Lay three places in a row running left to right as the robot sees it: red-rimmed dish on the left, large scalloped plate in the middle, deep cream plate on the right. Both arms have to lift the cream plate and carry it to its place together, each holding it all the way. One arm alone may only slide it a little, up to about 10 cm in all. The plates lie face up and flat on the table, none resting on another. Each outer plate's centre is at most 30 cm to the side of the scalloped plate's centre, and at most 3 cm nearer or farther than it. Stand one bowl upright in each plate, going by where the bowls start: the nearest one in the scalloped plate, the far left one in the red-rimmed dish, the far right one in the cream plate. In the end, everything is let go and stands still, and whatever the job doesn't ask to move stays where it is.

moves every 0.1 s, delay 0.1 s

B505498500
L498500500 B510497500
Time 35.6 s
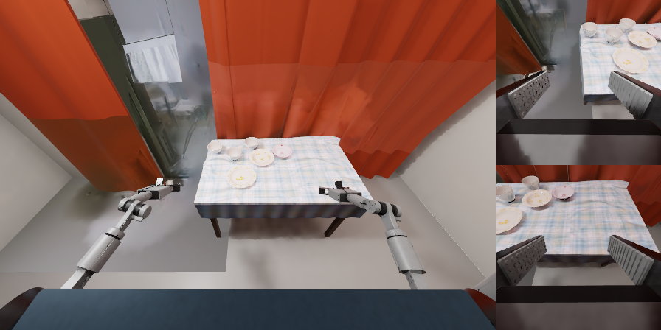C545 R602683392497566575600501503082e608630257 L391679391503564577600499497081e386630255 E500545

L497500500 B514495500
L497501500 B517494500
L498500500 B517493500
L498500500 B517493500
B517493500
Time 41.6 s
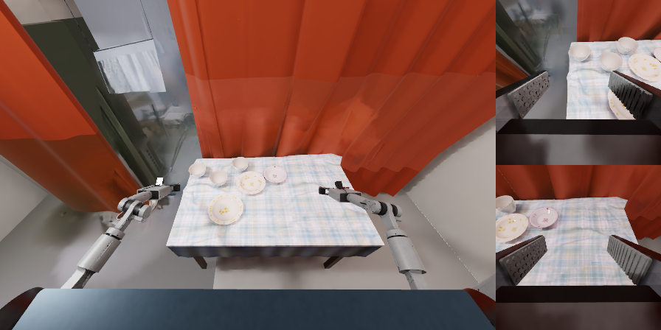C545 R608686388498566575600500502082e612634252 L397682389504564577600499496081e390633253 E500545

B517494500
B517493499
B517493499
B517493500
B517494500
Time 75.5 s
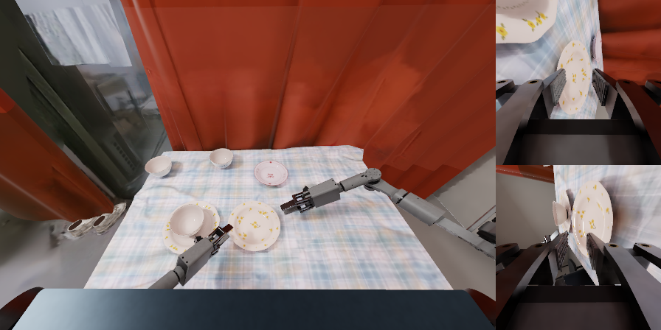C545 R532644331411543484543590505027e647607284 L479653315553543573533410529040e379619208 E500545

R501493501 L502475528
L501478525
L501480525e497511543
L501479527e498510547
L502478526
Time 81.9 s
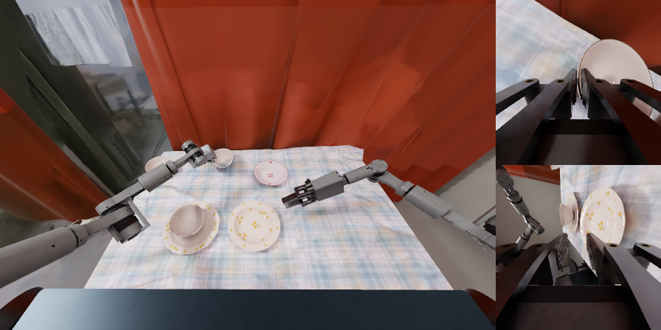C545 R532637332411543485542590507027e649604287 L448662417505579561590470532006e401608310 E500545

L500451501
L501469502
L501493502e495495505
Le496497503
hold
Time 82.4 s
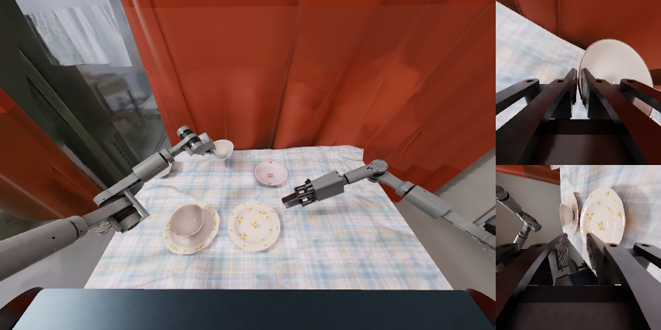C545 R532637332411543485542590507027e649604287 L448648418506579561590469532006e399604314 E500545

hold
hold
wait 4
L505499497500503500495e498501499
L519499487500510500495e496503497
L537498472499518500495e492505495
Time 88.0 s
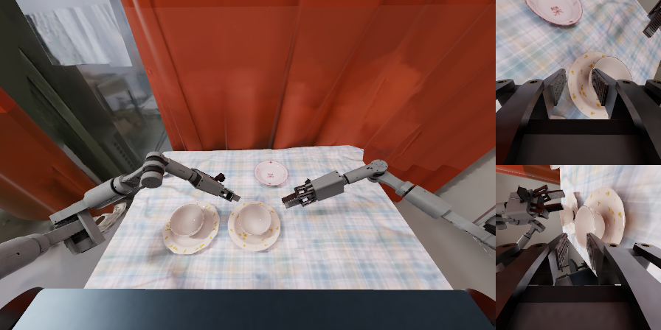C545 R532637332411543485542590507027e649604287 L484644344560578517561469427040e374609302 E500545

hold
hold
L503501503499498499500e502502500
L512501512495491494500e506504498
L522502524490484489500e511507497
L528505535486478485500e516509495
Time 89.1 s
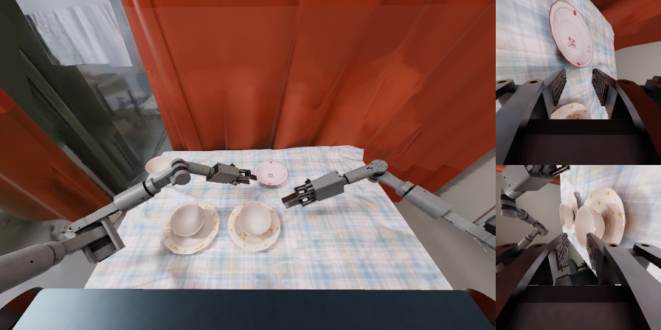C545 R532637332411543485542590507027e649604287 L503649372576557532563423490040e387615298 E500545

L506517533486479484500e517508491
L503515524489484488500e513506493
L500511513493491493500e508504496
L500505504498497498500e503502498
hold
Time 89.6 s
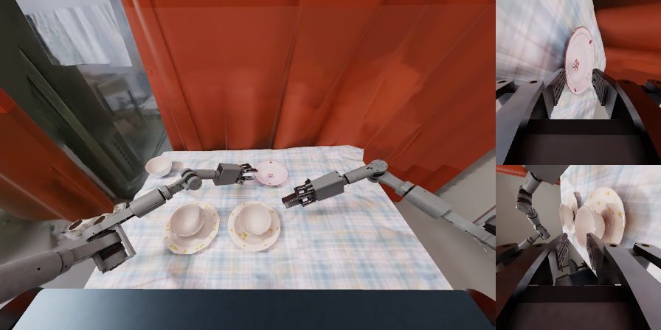C545 R532637332411543485542590507027e649604287 L505656386576548544542412523040e394619295 E500545

hold
hold
hold
L503512500500500500488
L506521501500500500488
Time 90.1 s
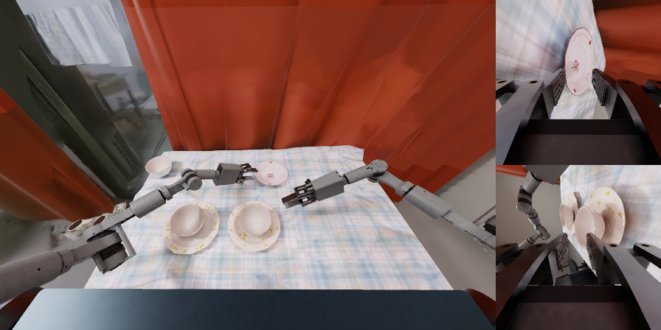C545 R532637332411543485542590507027e649604287 L505657386576548544542412523039e394619295 E500545

L506521501500500500492
L504512500
L506507502e500495509
L508506504e502493512
L507505505
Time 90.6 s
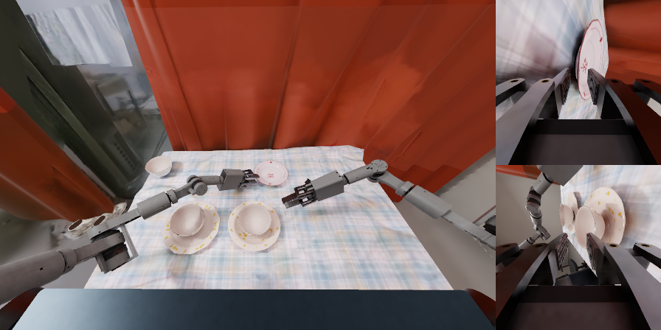C545 R532637332411543485542590507027e649604287 L509665386576548544541412524026e397618296 E500545

L506504503
L505503502
L504503503
L505503502e501494509
L504503502e500494509
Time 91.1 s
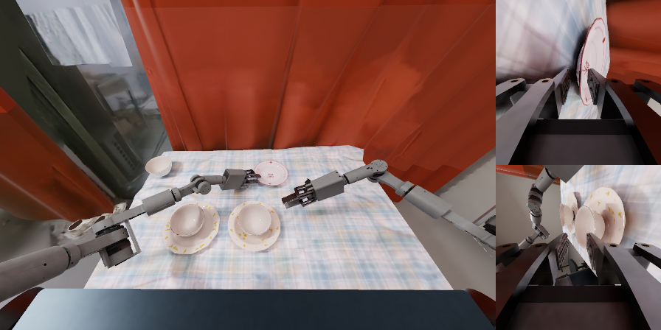C545 R532637332411543485542590507027e649604287 L511668388576548544541412525026e399617298 E500545

L503504503
L502502502
hold
hold
hold
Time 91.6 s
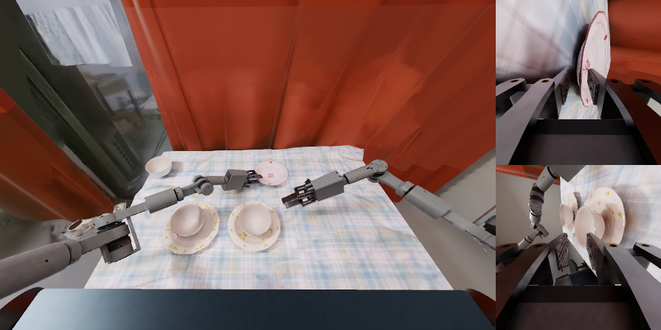C545 R532637332411543485542590507027e649604287 L513669388576548544542412524026e400615301 E500545

hold
L500500500500500500474
L500500500500500500474
L500500500500500500484
hold
hold
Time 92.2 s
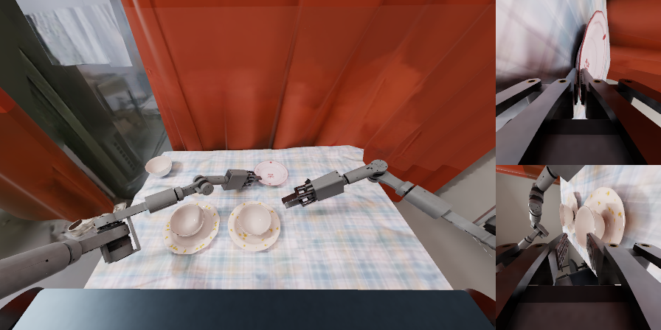C545 R532637332411543485542590507027e649604287 L513668388576548544542412523004e400615301 E500545

hold
L500493500
L500485500
L500468500
L501452501
L501469502e492495507
L501492501e495496505
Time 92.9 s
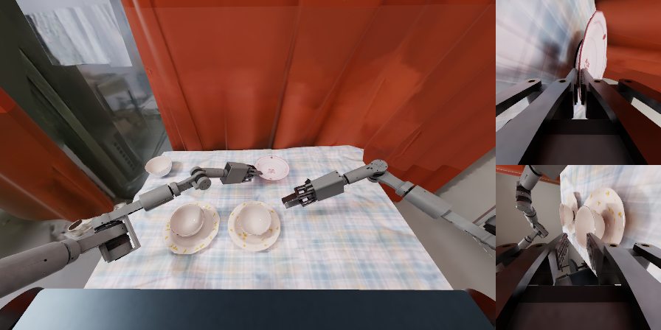C545 R532637332411543485542590507027e649604287 L513655388576549543542413525004e398615301 E500545

hold
hold
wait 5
L495501499499500500498e496501499
L483503498497499499498e489505493
L466505496494497497498e481511483
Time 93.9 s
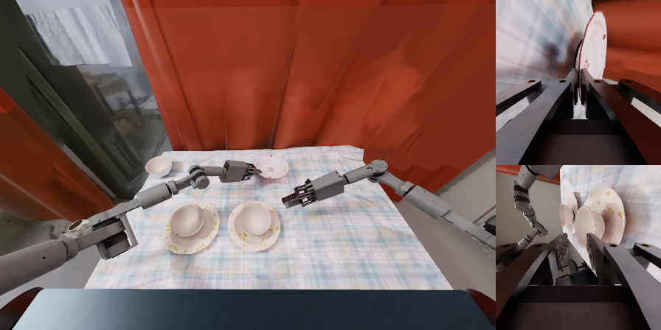C545 R532637332411543485542590507027e649604287 L511655387576549543542413526004e394615301 E500545

L449507492491495495498e472515473
L435505488491495494498e465517465
L422501485492495494498e461516457
L411495481494495494498e458514450
L404489476497495494498e457510444
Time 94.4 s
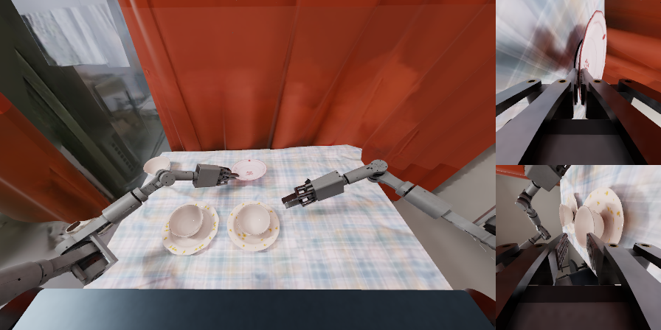C545 R532637332411543485542590507027e649604287 L479655381578548541532414540004e379621284 E500545

L400482471501495495498e458505440
L401475466504497498498e460500439
L406471462506498500498e464495442
L415468460508499502498e469491445
L428470460509499504498e474489451
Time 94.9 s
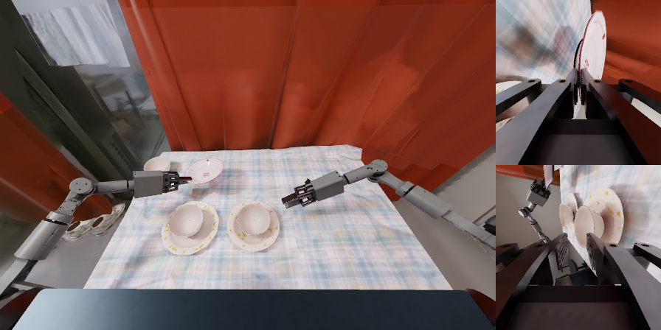C545 R532637332411543485542590507027e649604287 L429640363579540547525410535004e358622255 E500545

L444474464508500505498e480488459
L460481471506501505498e486490471
L477489484504500503498e492494483
L492497494e497498493
hold
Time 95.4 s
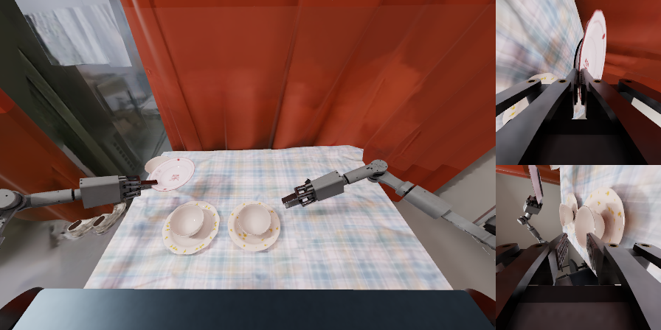C545 R531637332411543485542590507027e649604287 L407629350576539552531408524004e350617238 E500545

hold
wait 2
L496505497e500500495
L483519487499497500497e504500480
L468536474498494501497e510499460
L456548460497491501497e515495446
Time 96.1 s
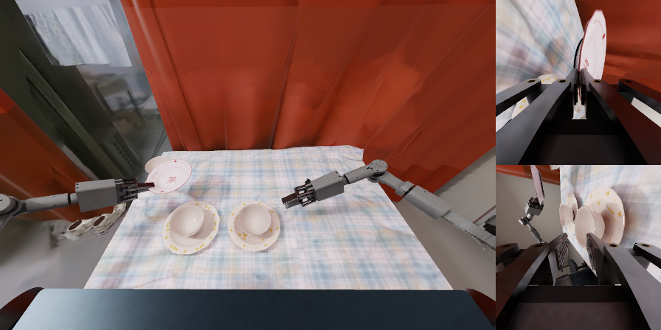C545 R532637332411543485542590507027e649604286 L402633347575539553531408524004e351616232 E500545

L448554447496488502497e519490437
L446553439496488504497e521485436
L450546437496488505497e522483443
L460534445497490504497e519484455
L476520464498494502497e511489474
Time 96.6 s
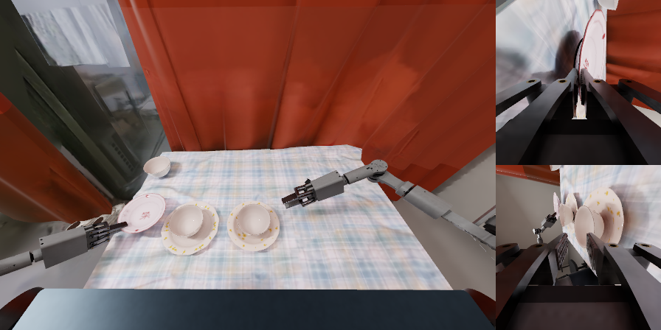C545 R532637332411543485542590507027e649604287 L376659318560547565532412535004e360611203 E500545

L491508486498498501497e504496490
L498502498
L500500500
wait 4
L500506501
L500510501
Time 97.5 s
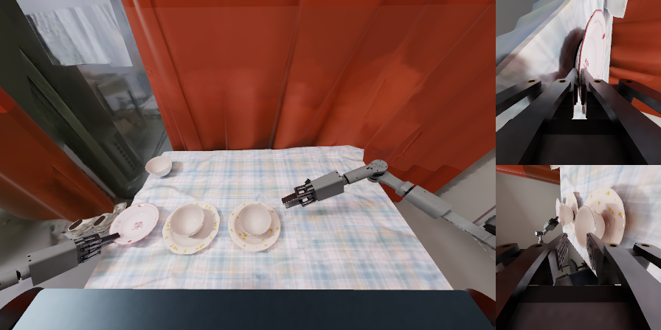C545 R532637332411543485542590507027e649604287 L372663312557549566532413537004e363609197 E500545

L500509501
L500507501
L500506501
L500506501
L500506501
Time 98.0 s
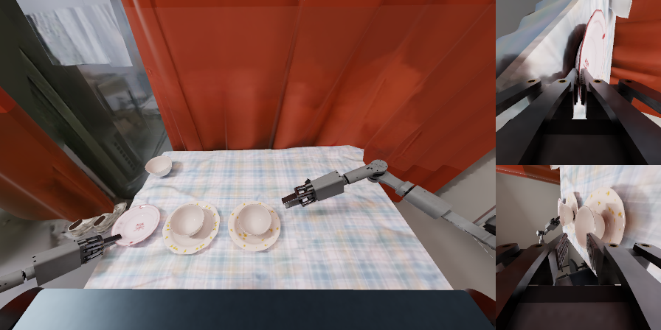C545 R532637332411543485542590507027e649604287 L371667312557549566532413537004e363610199 E500545

L500506501
L500505501
L500503500
hold
hold
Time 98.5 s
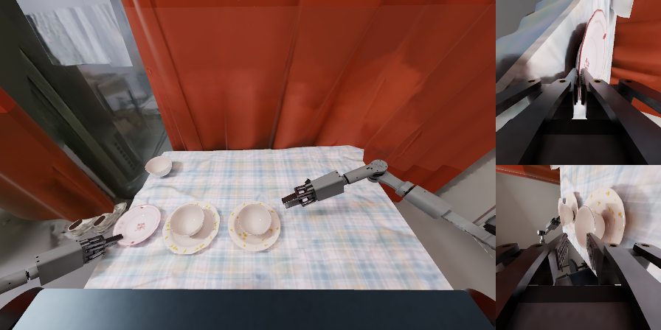C545 R532637332411543485542590507027e649604287 L371668313557549566532413537004e363611200 E500545

hold
L500500500500499500539
L500499500500499500539
L499498499500500500533
L498496498500500500514
L490490488
L483485480
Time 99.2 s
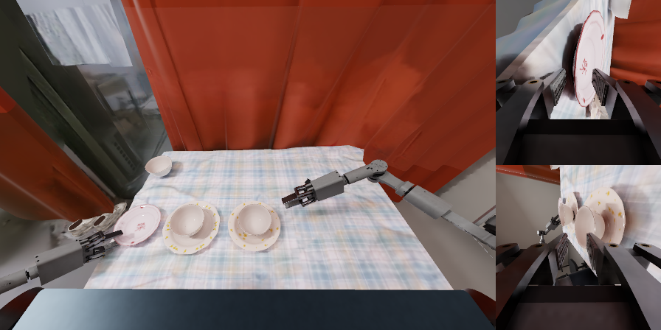C545 R532637332411543485542590507027e649604287 L371666312557548567531412536040e364610200 E500545

L487492487
L496487507
L500476520
L500472527
L500473531
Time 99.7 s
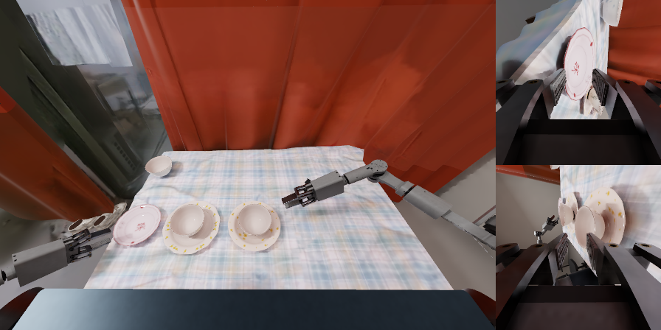C545 R532637332411543485542590507027e649604287 L366657313556548567530412537040e359607198 E500545

L501472534
L501472536
L500472538
L501472540
L501483523
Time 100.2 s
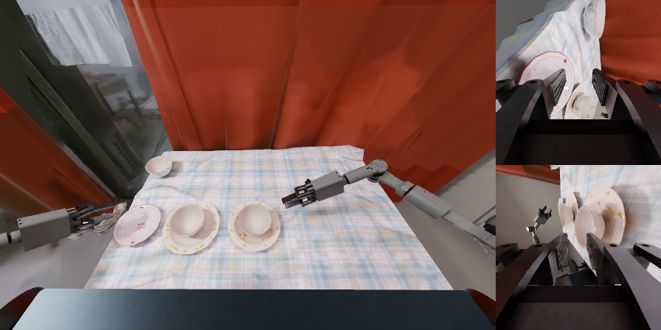C545 R532637332411543485542590507027e649604287 L366642332556548567530412538040e348606209 E500545

L501495506
hold
hold
hold
hold
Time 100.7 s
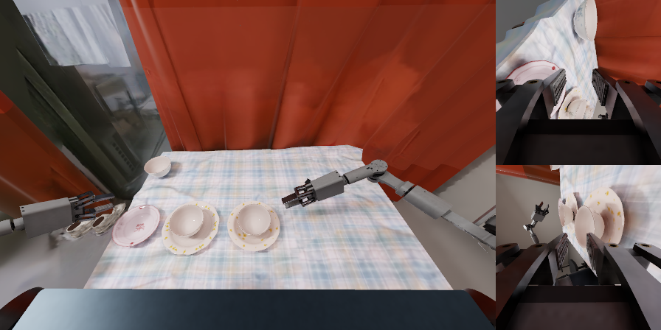C545 R532637332411543485542590507027e649604287 L366638337557548567531412536040e345606215 E500545

L503501502e499501503
L511506509498503500500e495503512
L522511518496506500500e490504527
L530514525495509501500e487504538
L535517530495511503500e484502548
L536518534494511506500e483499555
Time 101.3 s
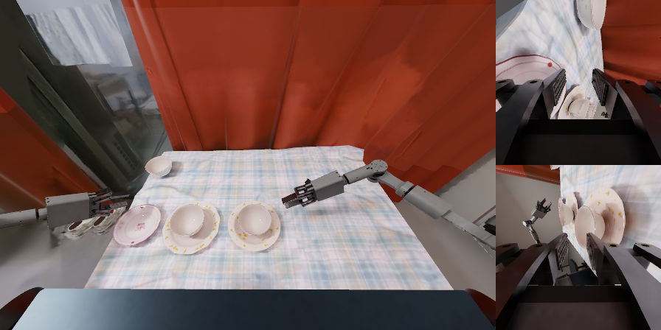C545 R532637332411543485542590507027e649604287 L377645344562553558536415539040e341607226 E500545

L534520535493511509500e484495562
L526520537493510513500e485489566
L516518539494509516500e487483568
L504514541495507518500e489477566
L490510544497504520500e491472562
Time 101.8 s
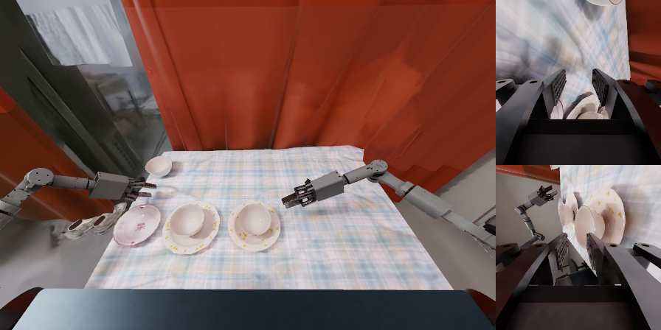C545 R532637332411543485542590507027e649604287 L389656363556573539560432542040e333601259 E500545

L478504544499501521500e494469555
L468496544500499520500e495467548
L464490543502498519500e497468541
L462487538502496517500e498470532
L466485531502496514500e499475525
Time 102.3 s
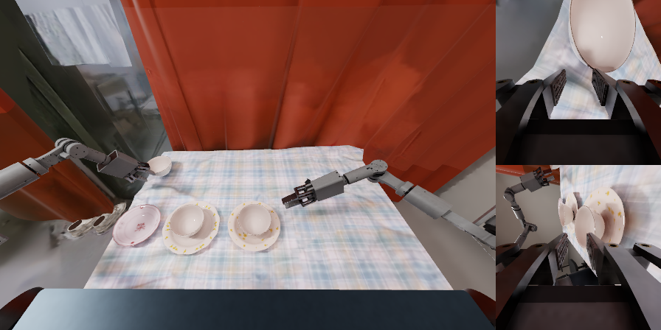C545 R532637332411543485542590507027e649604287 L374657385525589538580459544040e330586285 E500545

L472486524503497510500e499481516
L484490515502498505500e499489509
L494496505e500497503
hold
hold
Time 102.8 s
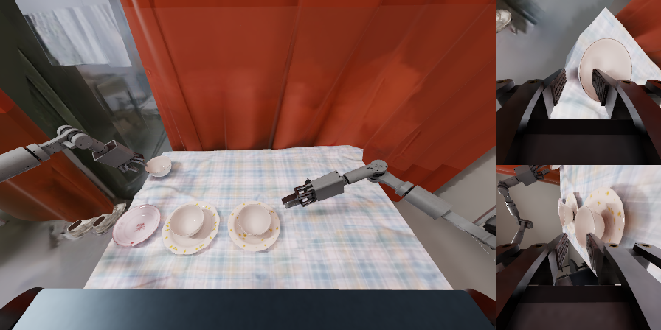C545 R532637332411543485542590507027e649604287 L363652394511590541582468547040e330579292 E500545

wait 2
L502511506e506506504
L505532516e516516512
L505536516e518517513
L505519506e509509506
L502505500
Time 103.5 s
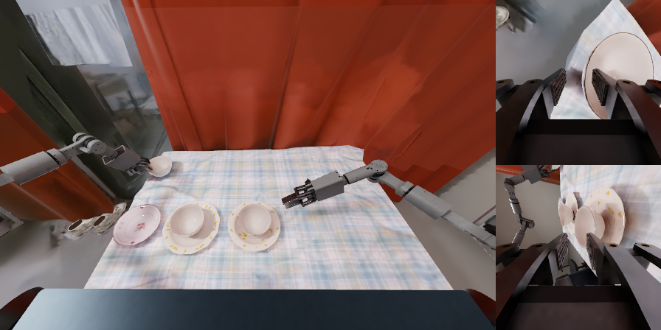C545 R532637332411543485542590507027e649604287 L365663398511591541582469548040e335583295 E500545

hold
hold
hold
L500500500500500501460
L500500500500500500460
L500500500500500500472
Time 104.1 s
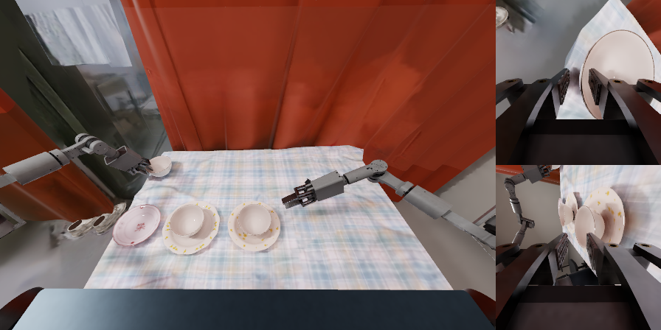C545 R532637332411543485542590507027e649604287 L365663399511591541582469547020e335583296 E500545

L500500500500500500491
hold
hold
hold
L500493500
L500486500
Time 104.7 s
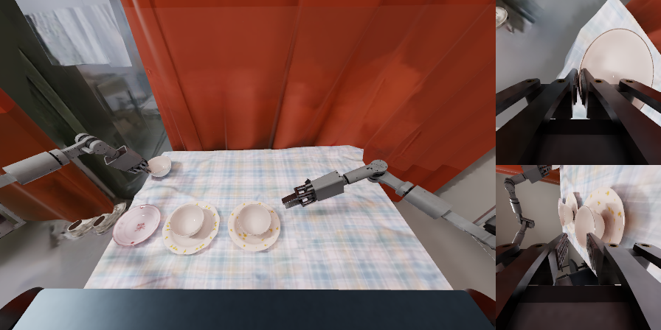C545 R532637332411543485542590507027e649604287 L365663398511591541583469547005e335582296 E500545

L500468501
L500452501
L500447503
L500447503
L500469502
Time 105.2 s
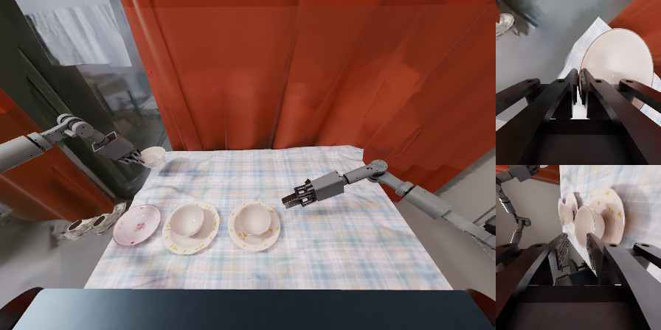C545 R532637332411543485542590507027e649604287 L364643398510591540583470547005e331575297 E500545

L500492502
hold
hold
hold
hold
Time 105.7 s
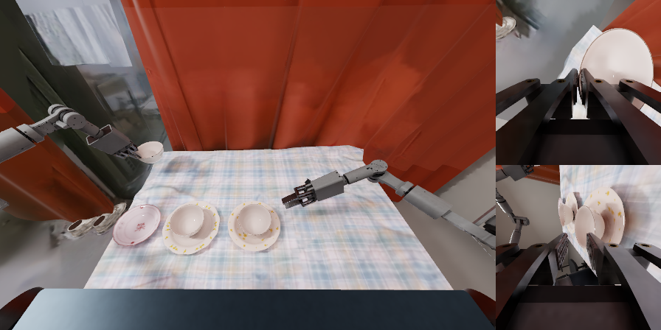C545 R532637332411543485542590507027e649604287 L364637398510591540583470547005e330571297 E500545

hold
hold
L499501497500502501496e497499496
L496506487501506501496e489497485
L491512472502511501496e478492470
L489515458502515502496e472485459
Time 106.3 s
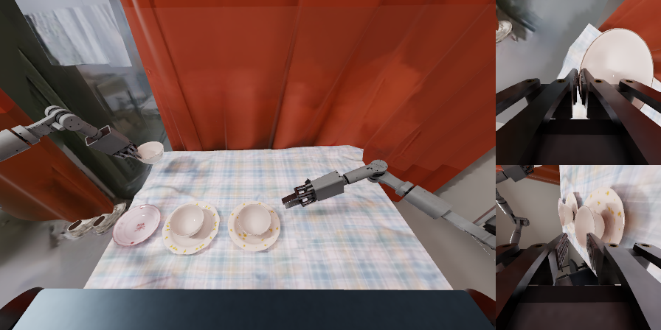C545 R532637332411543485542590507027e649604286 L365637396514590542586468540005e327569293 E500545

L487519443500517503496e470476452
L491517432499519502496e471466449
L496515424499520502496e475458449
L501512420498520502496e481452454
L506509420497518501496e488449462
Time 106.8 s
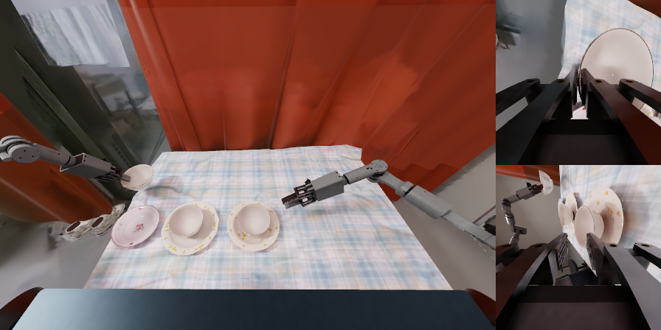C545 R532637332411543485542590507027e649604287 L363644363526589537595470505005e313554269 E500545

L508505426497515500496e494449471
L510503435496513500496e499455481
L508502451496509500496e501466490
L504501472498505500496e502480495
L501501489e501493498
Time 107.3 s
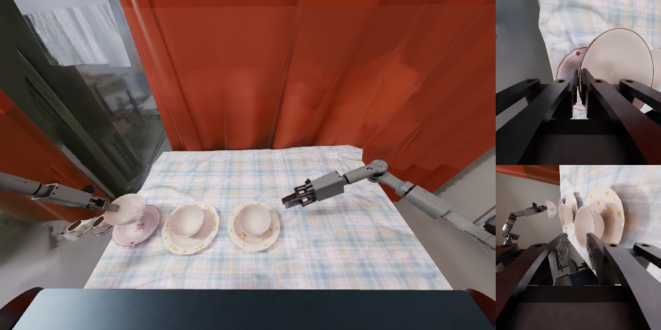C545 R532637332411543485542590507027e649604287 L368646331535590525593469483005e310532257 E500545

L499501497
hold
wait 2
L500513500
L500523500
L501522500
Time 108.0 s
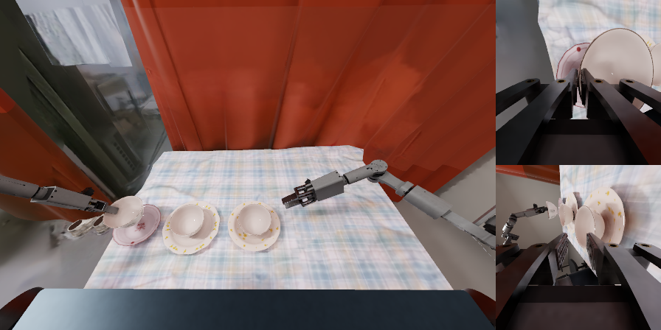C545 R532637332411543485542590507027e649604287 L368648330535590525593469482005e310532256 E500545

L501512499
L501510500
L500512500
L500511500
L501509500
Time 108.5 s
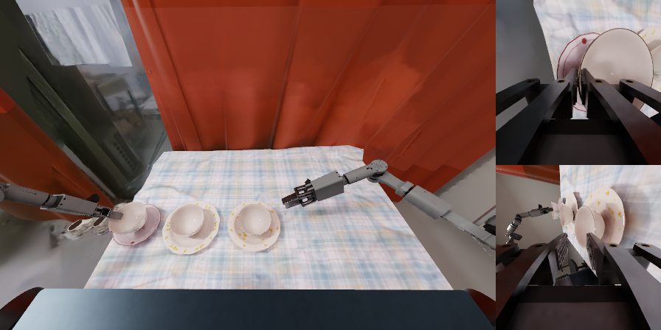C545 R532637332411543485542590507027e649604287 L368656329535591525593469482005e310539257 E500545

L501508500
L500506500
L500506500
L500506500
L500505499
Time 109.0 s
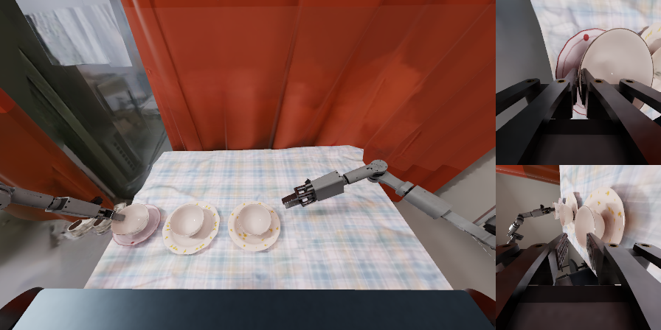C545 R532637332411543485542590507027e649604287 L368660329535591524593469482005e310543257 E500545

L500504500e500509496
L500503500e500508496
hold
hold
hold
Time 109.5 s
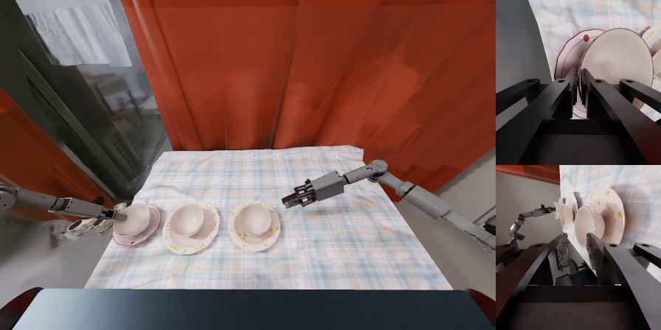C545 R532637332411543485542590507027e649604287 L369661330535590525593469482005e310546256 E500545

hold
L500500500500500500537
L500500500500500500537
L500500500500500500532
L499501499500500500513
L499500500
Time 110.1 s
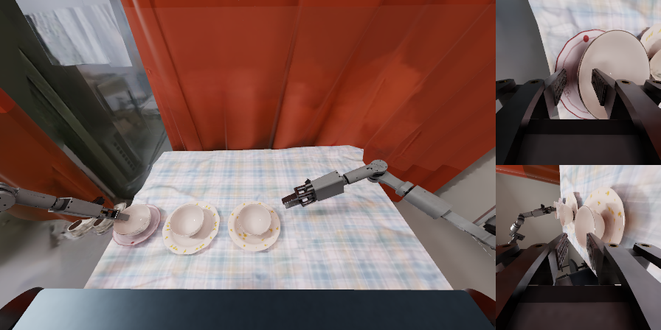C545 R532637332411543485542590507027e649604287 L369661330535590525593468482039e310545256 E500545

L500500500
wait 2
L493482495
L486464490
L471463493
L459466497
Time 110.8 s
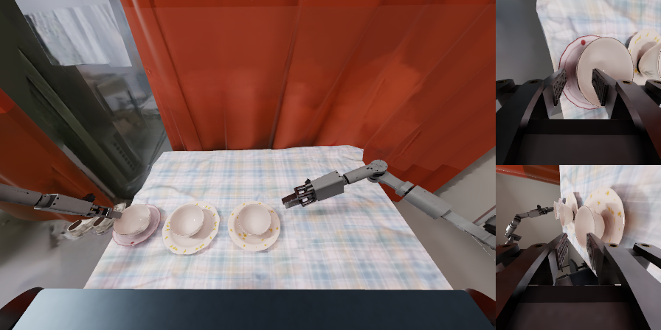C545 R532637332411543485542590507027e649604287 L365651328536590525593468482040e310535254 E500545

L474482498
L493496500
hold
hold
hold
